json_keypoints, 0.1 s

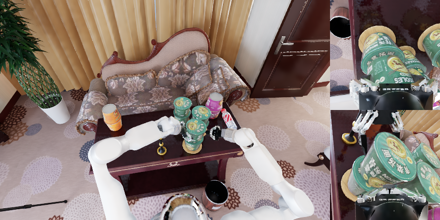R 581 -247 166, 60 52 -61, 79 -24 57, 0. L 585 -152 168, 35 -57 -74, 94 27 23, 97. Camera -86 43 1111, 69 -3 -72, -8 -100 -3
{"right": {"points": [509.4, -309.0, 239.1, 573.5, -244.8, 159.9, 589.2, -249.5, 171.3]}, "left": {"points": [543.8, -82.9, 257.5, 640.2, -136.1, 182.0, 530.7, -167.3, 154.9]}}

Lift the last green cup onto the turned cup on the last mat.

{"right": {"points": [506.3, -298.9, 237.5, 568.2, -231.1, 159.5, 584.1, -235.6, 170.8]}, "left": {"points": [537.4, -91.4, 256.4, 631.0, -147.9, 181.0, 523.8, -176.5, 155.3]}}
